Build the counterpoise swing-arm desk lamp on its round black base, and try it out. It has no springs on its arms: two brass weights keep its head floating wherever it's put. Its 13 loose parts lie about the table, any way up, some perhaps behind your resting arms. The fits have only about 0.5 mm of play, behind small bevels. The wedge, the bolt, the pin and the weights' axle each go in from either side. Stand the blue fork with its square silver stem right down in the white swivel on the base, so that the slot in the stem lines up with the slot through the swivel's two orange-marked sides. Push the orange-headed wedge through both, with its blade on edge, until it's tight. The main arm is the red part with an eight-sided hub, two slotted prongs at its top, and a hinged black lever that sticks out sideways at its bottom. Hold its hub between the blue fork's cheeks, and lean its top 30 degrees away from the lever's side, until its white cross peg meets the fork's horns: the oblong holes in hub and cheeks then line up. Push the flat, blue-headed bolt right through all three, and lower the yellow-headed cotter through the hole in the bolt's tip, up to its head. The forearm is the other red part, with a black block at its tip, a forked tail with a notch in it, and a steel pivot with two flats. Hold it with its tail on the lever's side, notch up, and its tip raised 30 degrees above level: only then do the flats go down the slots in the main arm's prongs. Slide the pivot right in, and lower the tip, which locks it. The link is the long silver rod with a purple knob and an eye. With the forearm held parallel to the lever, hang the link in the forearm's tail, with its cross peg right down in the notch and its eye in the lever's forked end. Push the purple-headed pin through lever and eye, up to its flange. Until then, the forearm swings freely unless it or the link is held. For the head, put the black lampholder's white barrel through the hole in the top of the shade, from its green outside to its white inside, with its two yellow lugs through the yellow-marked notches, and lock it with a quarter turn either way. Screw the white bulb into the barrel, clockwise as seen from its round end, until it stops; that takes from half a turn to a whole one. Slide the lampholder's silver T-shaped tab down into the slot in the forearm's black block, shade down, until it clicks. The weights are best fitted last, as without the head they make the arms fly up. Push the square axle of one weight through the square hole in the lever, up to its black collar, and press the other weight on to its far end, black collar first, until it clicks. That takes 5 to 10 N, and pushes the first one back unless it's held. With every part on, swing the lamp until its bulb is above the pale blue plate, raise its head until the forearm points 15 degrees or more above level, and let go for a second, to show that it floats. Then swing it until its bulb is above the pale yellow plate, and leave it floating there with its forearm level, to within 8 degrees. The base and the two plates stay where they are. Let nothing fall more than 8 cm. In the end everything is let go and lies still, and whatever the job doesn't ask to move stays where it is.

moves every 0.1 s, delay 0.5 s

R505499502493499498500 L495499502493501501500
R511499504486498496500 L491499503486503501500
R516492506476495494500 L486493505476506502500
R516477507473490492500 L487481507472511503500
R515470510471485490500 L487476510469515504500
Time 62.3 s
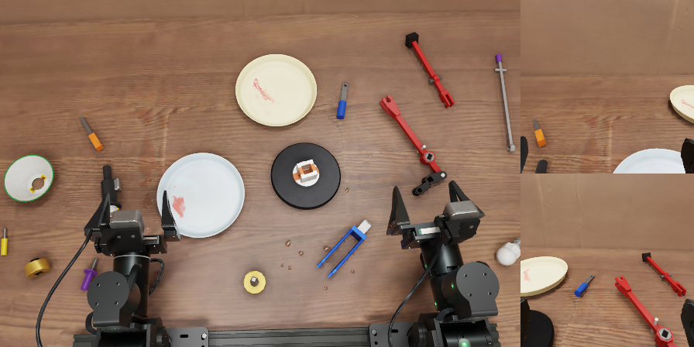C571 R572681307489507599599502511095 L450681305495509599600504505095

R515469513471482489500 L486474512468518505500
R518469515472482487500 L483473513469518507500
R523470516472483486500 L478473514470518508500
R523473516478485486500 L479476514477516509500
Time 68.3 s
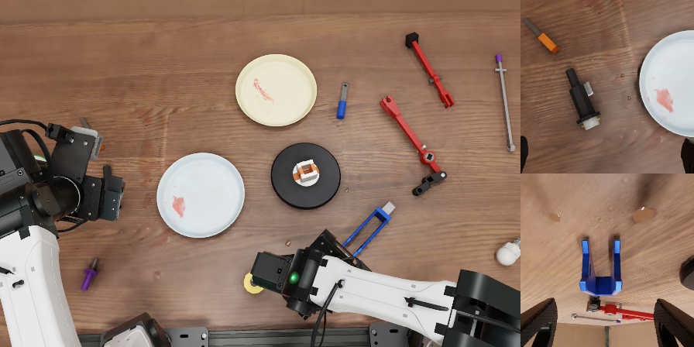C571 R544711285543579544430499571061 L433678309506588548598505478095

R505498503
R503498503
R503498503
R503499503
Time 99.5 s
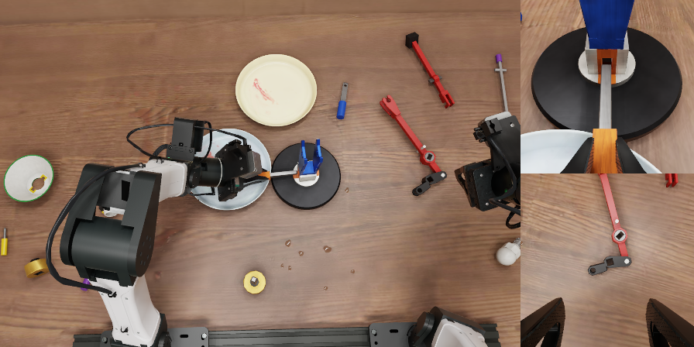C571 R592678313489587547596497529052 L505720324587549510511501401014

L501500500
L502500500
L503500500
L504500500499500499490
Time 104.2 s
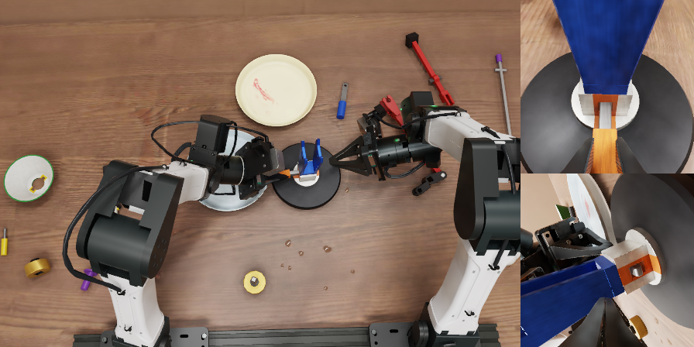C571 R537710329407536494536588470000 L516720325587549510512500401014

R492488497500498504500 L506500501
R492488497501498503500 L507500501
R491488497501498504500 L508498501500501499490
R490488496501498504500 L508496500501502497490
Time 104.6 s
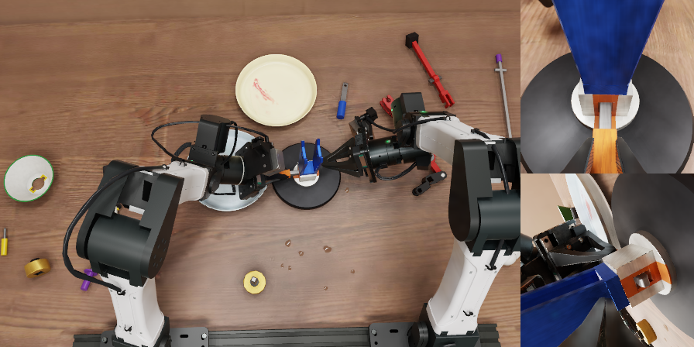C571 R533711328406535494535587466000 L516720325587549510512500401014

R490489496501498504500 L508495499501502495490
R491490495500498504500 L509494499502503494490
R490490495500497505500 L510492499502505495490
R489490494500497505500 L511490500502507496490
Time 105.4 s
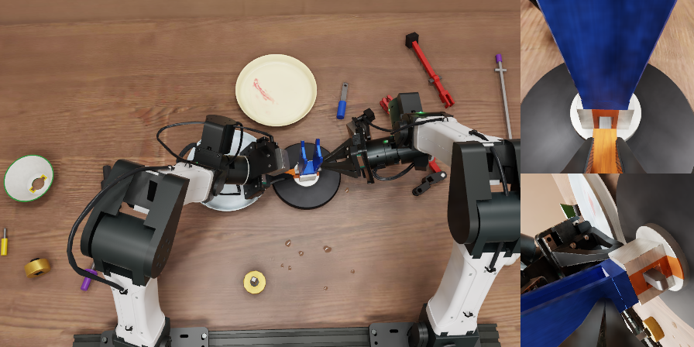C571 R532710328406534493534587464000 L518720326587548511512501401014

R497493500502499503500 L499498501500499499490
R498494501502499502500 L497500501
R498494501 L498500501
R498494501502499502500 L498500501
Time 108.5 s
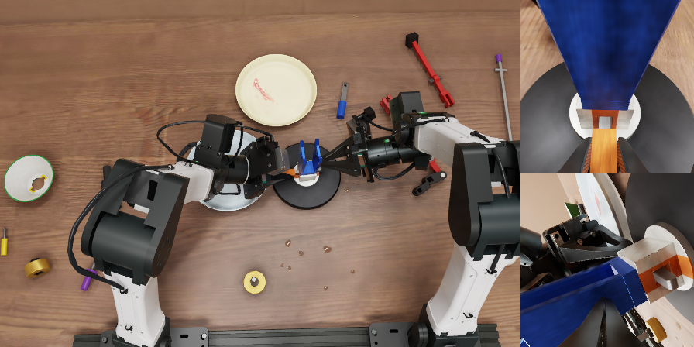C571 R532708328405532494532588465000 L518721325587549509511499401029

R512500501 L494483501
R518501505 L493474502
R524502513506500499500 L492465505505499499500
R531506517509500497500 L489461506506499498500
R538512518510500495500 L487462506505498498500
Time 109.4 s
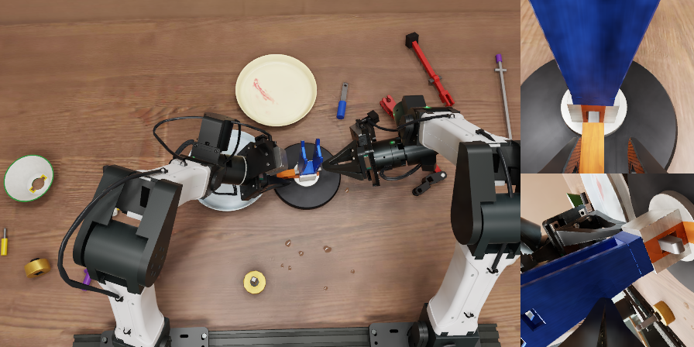C571 R536705326405529491530587460000 L516716323586551507511495401030

R553511517534491467521 L434481488491470512500
R557509519536491465500 L429480488491467513500
R563510518537490462500 L426480488491465514500
R567514515537491459500 L424482487491464514500
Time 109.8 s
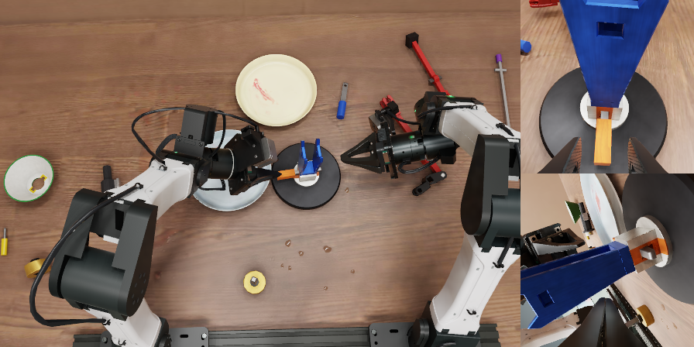C571 R544706329407536494536589472009 L510706324585552513518497402030

R571517512537491457500 L424483487490464515500
R573516512536491456500 L423482488490464515500
R572514511534492457500 L422476492492465516500
R570513510531493459500 L421471493494465516500
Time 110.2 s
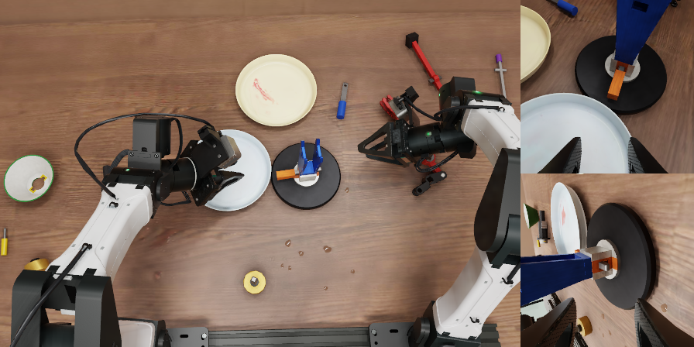C571 R557705334421561508562578512038 L487696319570564533549492413030

R553519508521495468500 L423472491494466516500
R538524507512497476500 L424474489493467516500
R526522503503500484500 L435478490494471515500
R522518500499502489500 L445481491495476513500
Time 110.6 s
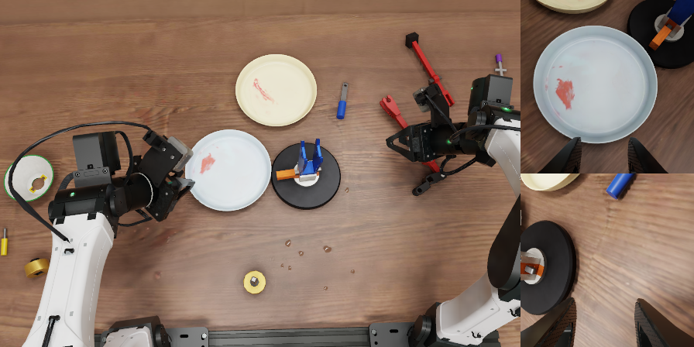C571 R573706340445576535581537546038 L464690313546577543577489438030

R520515500498504491500 L465490493496483509500
R519514500498504493500 L479496496498489506500
R519513500497504493500 L488500497498493503500
R518512501497504494500 L491500497499494502500
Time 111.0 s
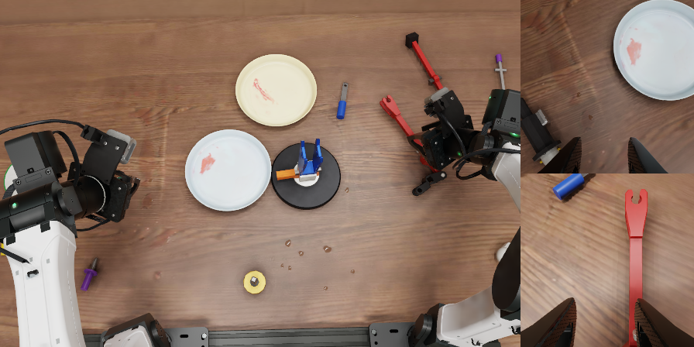C571 R582709342459577549582507557038 L442681311520586548594498466030

R516511501497504495500 L492500498499495502500
R513508501498503496500 L492500498499495502500
R508504502499502497500 L494499498499496501500
R504500503 L496499499
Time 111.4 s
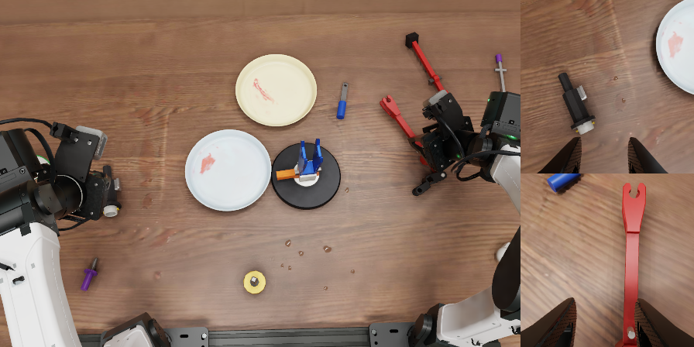C571 R582709342461578549582505557038 L435679310510587547597503475030

R502499503 L498499500
R500498503
R500497503
R500497503
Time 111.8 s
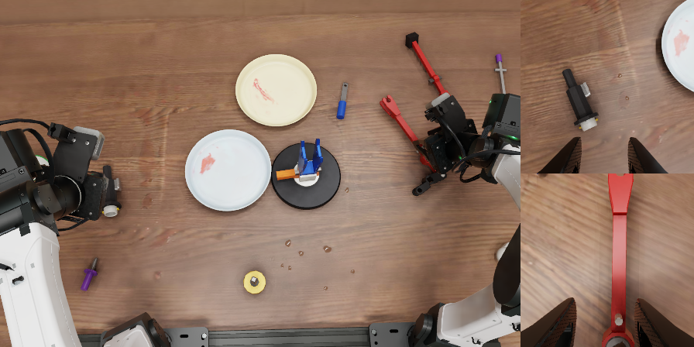C571 R586712341466581548584503555038 L434679309507588547597504478030

R500497503
R500497503
R500498502
hold
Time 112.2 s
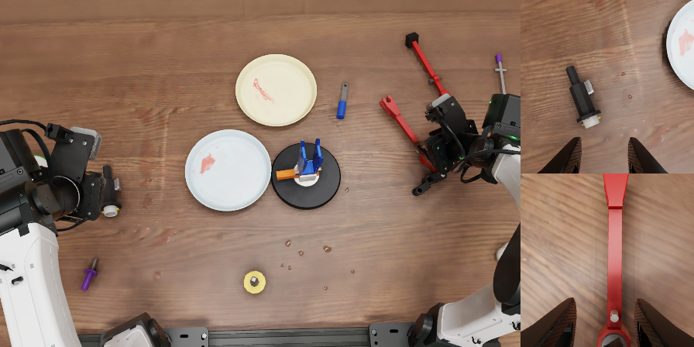C571 R587713341467581548584502554038 L433679309506588547598504480030

hold
hold
R498511504
R497522509501501500500
R495530508
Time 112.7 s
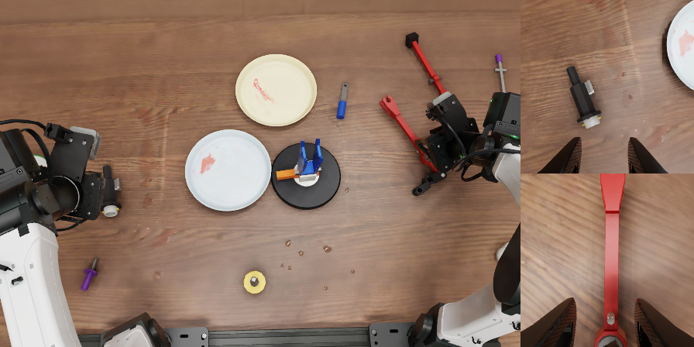C571 R587712342467581548584501554038 L433679309506588547598504480030

R492534503497502500500
R490531497496501501500
R488528493495501501500
R490522489494501501500
R491518487494501501500
R492517486493500501500
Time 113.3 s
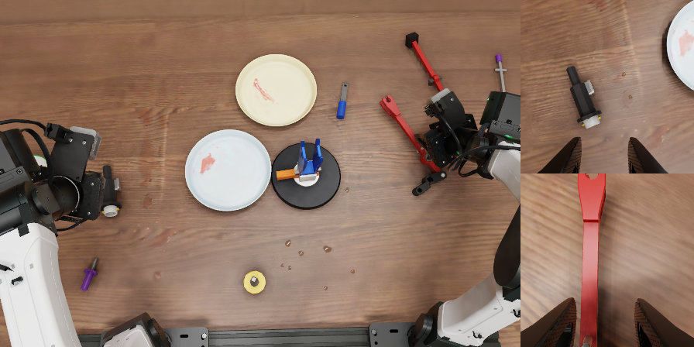C571 R589717348469579553584497554038 L433679309506588547598504480030

R492517485493500501500
R492517486494500500500
R492517486494500500500
R493516486494500500500
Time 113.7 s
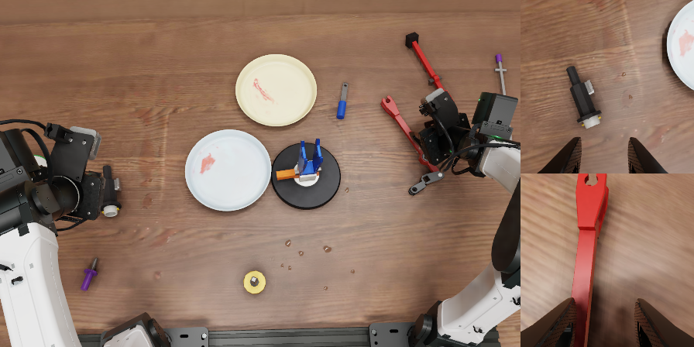C571 R588721350469578555585497553038 L433679309506588547598504480030

R496515486494501500500
R500506494497501500500
R501493504
R501491505
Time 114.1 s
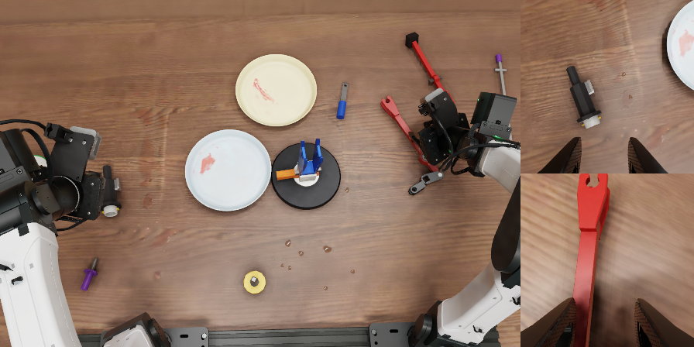C571 R587721350469578554585497553038 L433679309506588547598504480030

R501492505
R501492505
R501492505
R501492505
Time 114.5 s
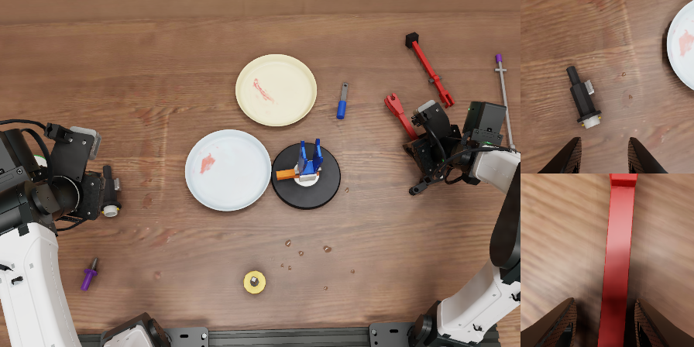C571 R585727345469582548585501553038 L433679309506588547598504480030

R501492505
R501492505
R501493505
R500493505
R500495504
R500497502
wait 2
R499500500500500500462
R499500500500500500462
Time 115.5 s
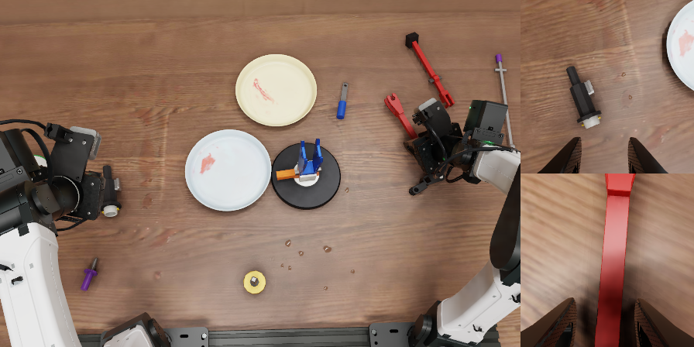C571 R586725346469581550585500553038 L433679309506588547598504480030

R499500500500500500487
R500500500500500500489
R500500500500500500489
R500500500500500500489
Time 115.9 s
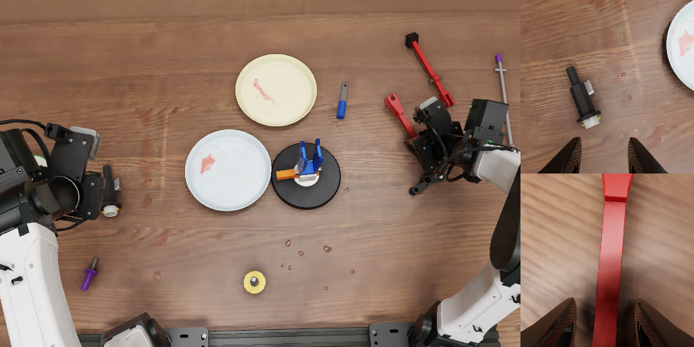C571 R586725347469581550585500553026 L433679309506588547598504480030

hold
hold
hold
hold
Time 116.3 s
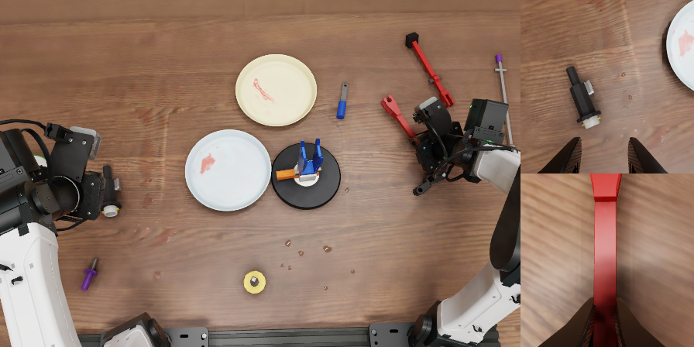C571 R586725347469581550585500553012 L433679309506588547598504480030

R502486498 L515497499498501490500
R504471496 L530493498496501480500
R489453490498501507490 L550488499494501466500
R475442486497502514490 L564483501493500456500
R458444478493503522490 L573480501492500449516
R446449474490504528490 L579477502492500445516
R440454470487505532490 L580474501491499443507
R439454469485506533490 L581473499490500442500
R441455468485507533490 L578477494487500442500
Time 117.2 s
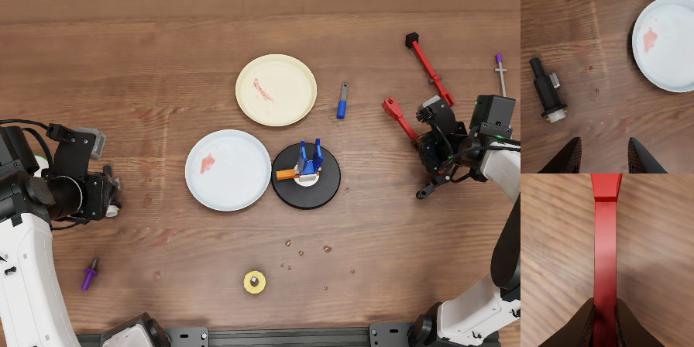C571 R584717342467583545585507552012 L441677306526588539596481481030

R442457467484507533490 L573477491485501444500
R446463465482506532490 L559478485483501453500
R448470462479505532490 L547479479479503461500
R453475463478504530490 L534487478476503469500
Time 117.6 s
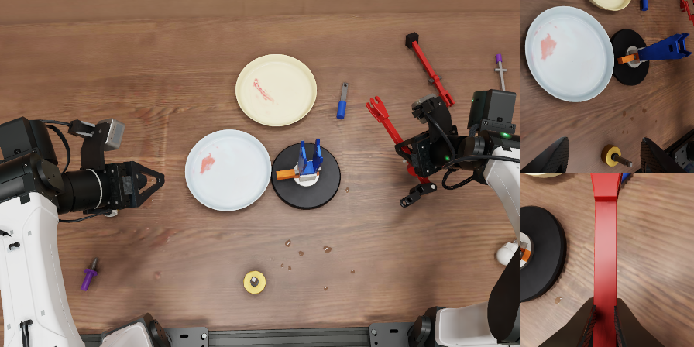C571 R566699331446576535582537545012 L466670308571562533569429485045

R456476465479504528490 L527496480474504475500
R459477467479504526490 L523503481472504479500
R461479467478504525490 L520506485473503482500
R460479466476504525490 L520508486473503484500
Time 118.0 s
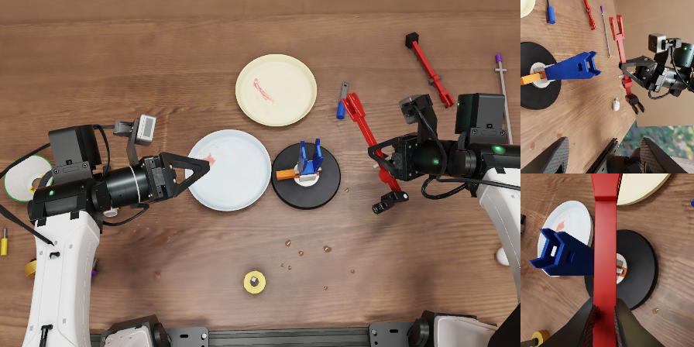C571 R549683322428562532569562536012 L484664310591524533532408479045

R459480465473503525490 L520509489474502484500
R457479463470503526490 L520510493475501484500
R457480463467504526490 L520512497474500483500
R465489470467505521490 L522511502475499486500
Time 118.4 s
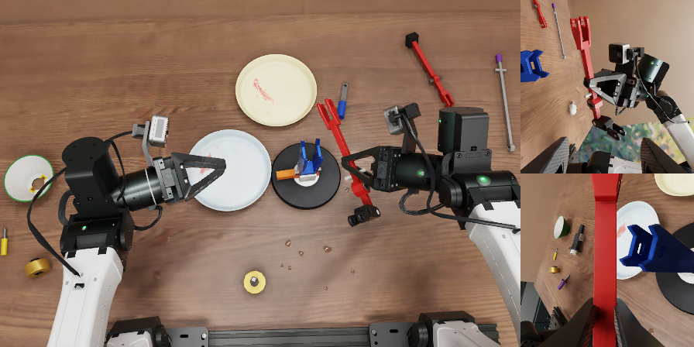C571 R535672314415544529552580529012 L491659308596506529512402481045

R475497481468507516490 L524510506478498489500
R488509496475508508490 L516507506485497493500
R497515505482508503490 L508506504491495496500
R501517509489507500490 L502505503494495498500
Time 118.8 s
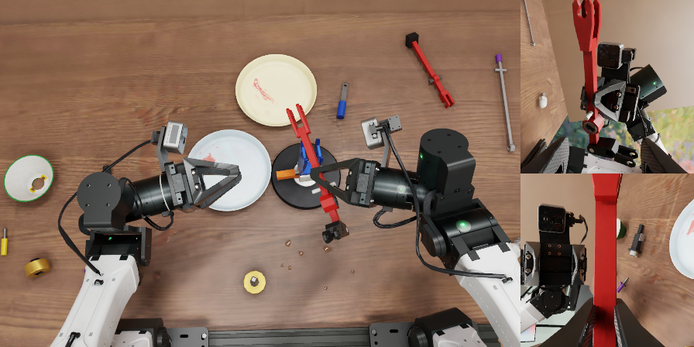C571 R521660304406524525530593523012 L496657305597495523498401485045

R501515507493505499490 L502505500496497498500
R501515505495503498490 L502504498498498499500
R501514505497502498490 L502504498498498499500
R501512504498502498490 L502505498
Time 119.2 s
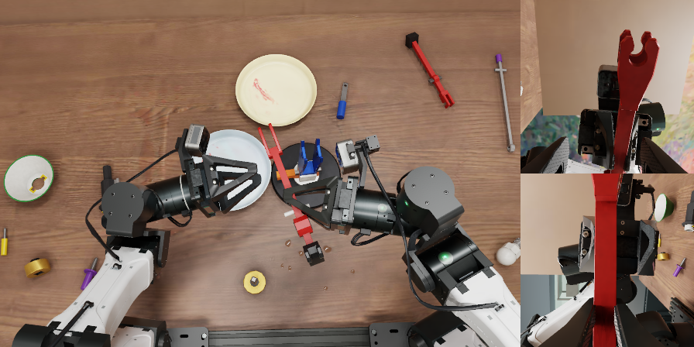C571 R512654296403511521512599502012 L503658305597490523489401502045

R500509504 L501503498
R500506503
R500503502
hold
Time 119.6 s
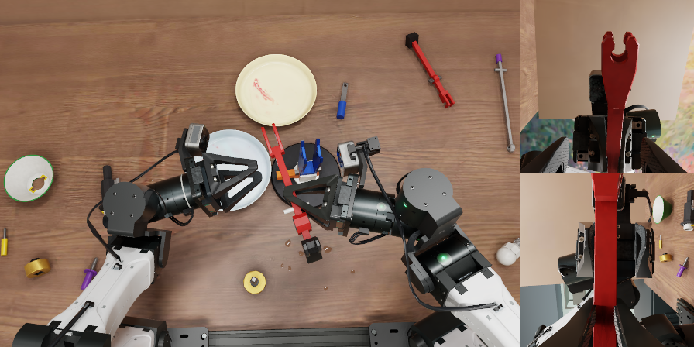C571 R512655296403512523511599496012 L503658306596490525488401504045

hold
hold
L505500501
L511500503
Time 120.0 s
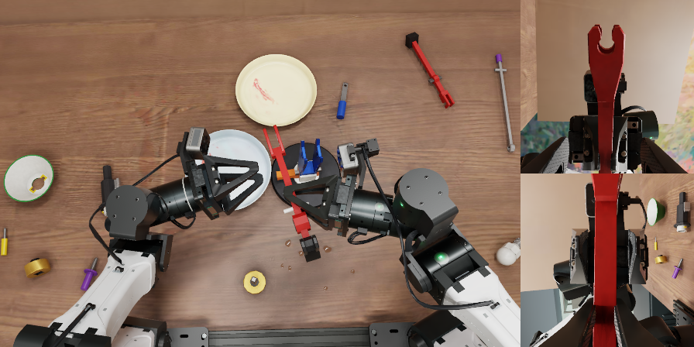C571 R512658297404514525513599494012 L503659306596489527488401506045

L515498505
L516496509
L517494512503498499500
L517491515504497499500
L515490515505497499500
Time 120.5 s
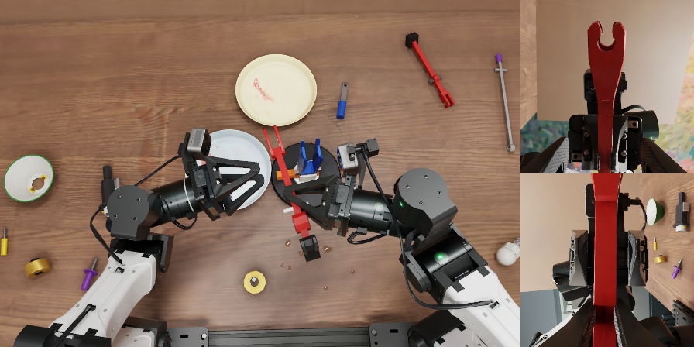C571 R512658297404514525513599494012 L505660305596490526488401508045

L512489514506497499500
L508491512505497500500
L504491510505498500500
L502490509505498500500
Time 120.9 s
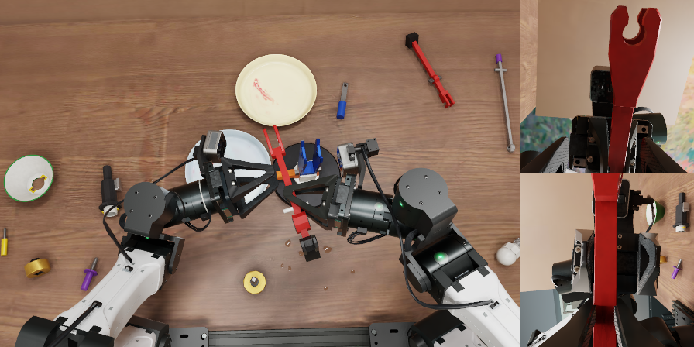C571 R512658297404514525513599494012 L510661305596491525488401511045

L501490507505499500500
L501491506505499500500
L502490506505500500500
L501493505504500500500
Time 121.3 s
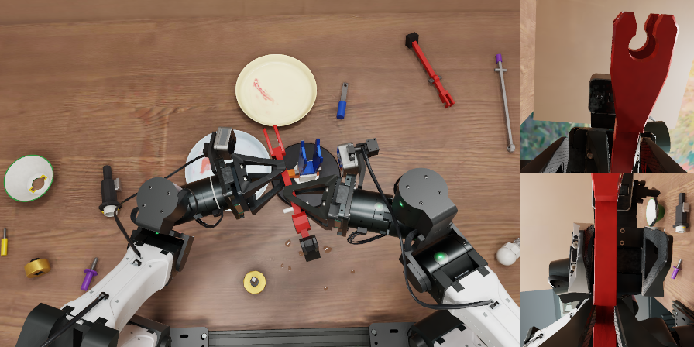C571 R512658297404514525513599494012 L513661307596490526487401510045

L501497503
hold
hold
hold
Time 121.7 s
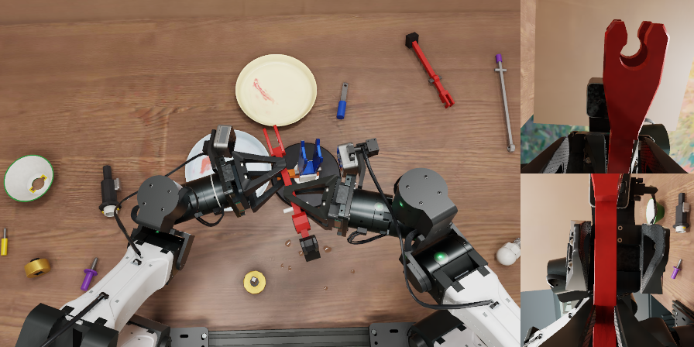C571 R512658297404514525513599494012 L514660308596490527487401509045

L500500500500500500460
L500500500500500500460
L500500500500500500478
L500500500500500500489
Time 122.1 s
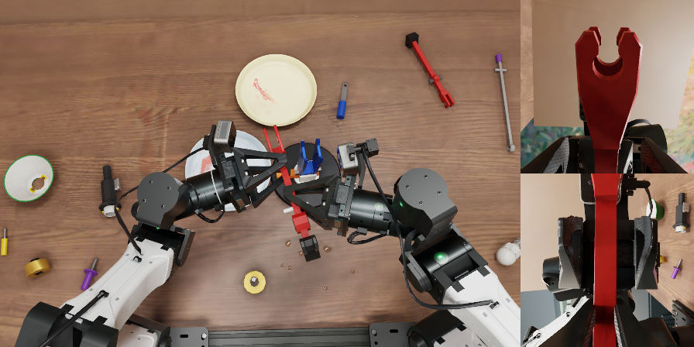C571 R512658297404514525513599494012 L514658309596489527487401506045

L500501500500500500489
L500501500499500500489
hold
hold
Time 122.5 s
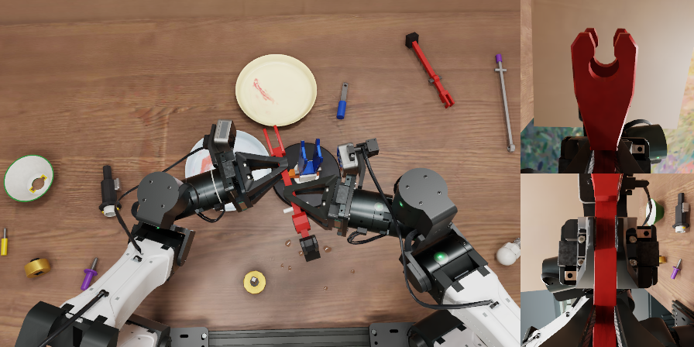C571 R512658297404514525513599494012 L514658309596489527487401506012

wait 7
R500499500500500500516
R500500500500500500516
R500500500500500500513
hold
hold
hold
R510499498
R521498496
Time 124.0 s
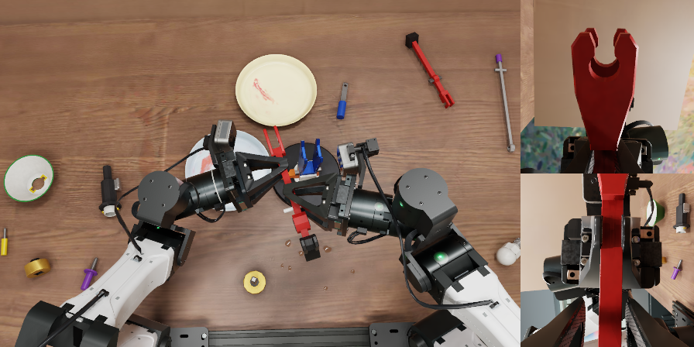C571 R512658298404514525513599495027 L514659309596490527488401507012

R532495490
R537493485502497501500
R523492495503498498516
R508491507504500495516
R499487522506503493508
R500484534508508491500
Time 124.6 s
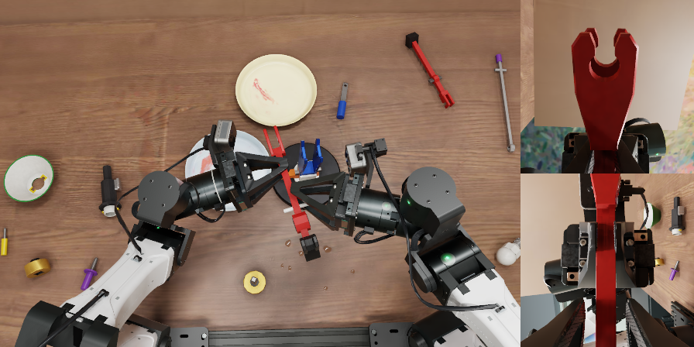C571 R518657298405515528513599492027 L514659309596490527488401507012

R503490546509513486500
R506496554509516482500
R510503563512518476500
R512510567512519472500
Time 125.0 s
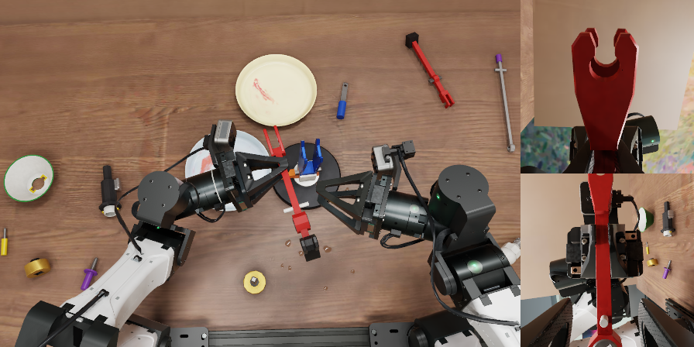C571 R524656299406519529517598491043 L514659309596490527488401506012

R515521568512518467500
R518529568512518464500
R523539564511516461500
R526546560509514458500
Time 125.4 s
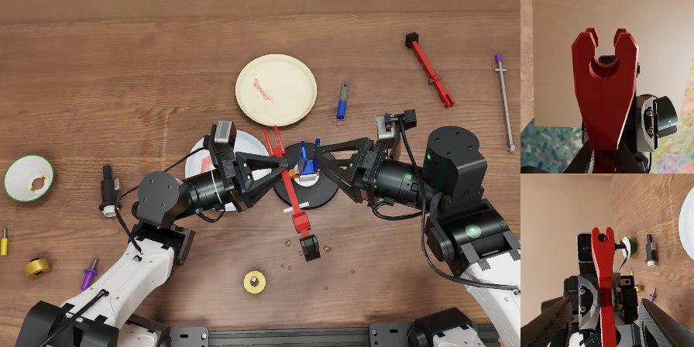C571 R526657315416533543532594489043 L514659309596490527488401506012

R528550551507511458500
R528550546506509459500
R526546537505506462500
R524542533504505465500
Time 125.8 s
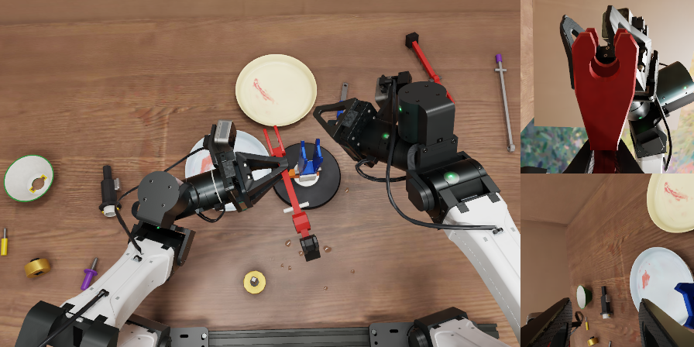C571 R529665333436552556556582488043 L514659309596490527488401506012

R521536528504503468500
R519533525503502471500
R516529520502501474500
R514526518502501477500
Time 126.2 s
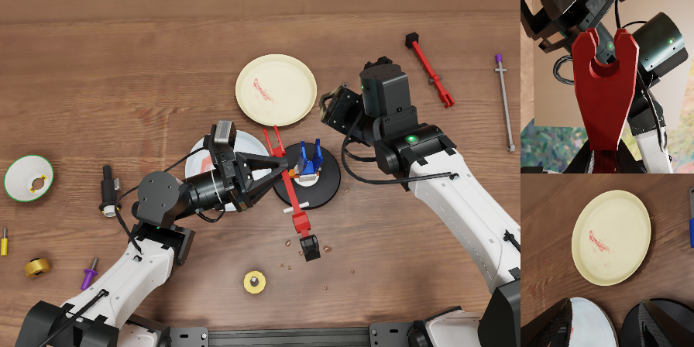C571 R537687349472573562585549481043 L514659309596490527488401506012

R511523516502501480500
R509521514502500482500
R508520514501500486500
R507520515501501490500
